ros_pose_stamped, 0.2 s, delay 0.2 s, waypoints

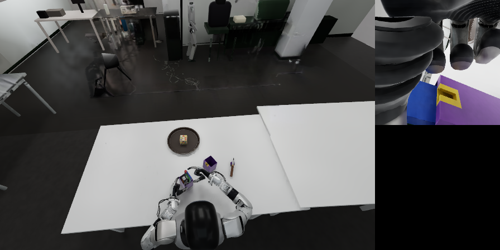R 288 9 123, -32 91 -26, -93 -35 -8, 72, tips -14 -60 135, -14 -148 128, 4 -79 86, 19 -84 84, 33 -87 74. L 264 69 60, 46 -80 -39, 87 50 0, 69, tips -18 59 138, -20 143 132, -1 79 85, 14 83 83, 28 83 77. Camera -73 42 1062, 64 -2 -77, -6 -100 -2
right_pose: {position: {x: 0.2881, y: 0.0094, z: 0.1234}, orientation: {x: -0.666, y: 0.433, z: 0.481, w: 0.369}}
right_gripper: {position: 0.0723}
right_thumb: {thumb_x: -0.0138, thumb_y: -0.0603, thumb_z: 0.1346}
right_index: {index_x: -0.0141, index_y: -0.1484, index_z: 0.1282}
right_middle: {middle_x: 0.0038, middle_y: -0.0794, middle_z: 0.0859}
right_ring: {ring_x: 0.0186, ring_y: -0.0836, ring_z: 0.0837}
right_little: {little_x: 0.0333, little_y: -0.0874, little_z: 0.0737}
left_pose: {position: {x: 0.2639, y: 0.0690, z: 0.0602}, orientation: {x: 0.418, y: 0.722, z: -0.277, w: 0.477}}
left_gripper: {position: 0.0693}
left_thumb: {thumb_x: -0.0182, thumb_y: 0.0588, thumb_z: 0.1378}
left_index: {index_x: -0.0202, index_y: 0.1428, index_z: 0.1315}
left_middle: {middle_x: -0.0010, middle_y: 0.0792, middle_z: 0.0851}
left_ring: {ring_x: 0.0139, ring_y: 0.0826, ring_z: 0.0832}
left_little: {little_x: 0.0283, little_y: 0.0828, little_z: 0.0767}

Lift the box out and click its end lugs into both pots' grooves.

right_pose: {position: {x: 0.2857, y: 0.0164, z: 0.1238}, orientation: {x: -0.666, y: 0.431, z: 0.482, w: 0.371}}
right_gripper: {position: 0.0755}
right_thumb: {thumb_x: -0.0137, thumb_y: -0.0607, thumb_z: 0.1346}
right_index: {index_x: -0.0140, index_y: -0.1480, index_z: 0.1284}
right_middle: {middle_x: 0.0038, middle_y: -0.0794, middle_z: 0.0860}
right_ring: {ring_x: 0.0186, ring_y: -0.0836, ring_z: 0.0839}
left_pose: {position: {x: 0.2632, y: 0.0700, z: 0.0572}, orientation: {x: 0.413, y: 0.729, z: -0.274, w: 0.473}}
left_gripper: {position: 0.0272}
left_thumb: {thumb_x: -0.0184, thumb_y: 0.0575, thumb_z: 0.1378}
left_index: {index_x: -0.0201, index_y: 0.1425, index_z: 0.1317}
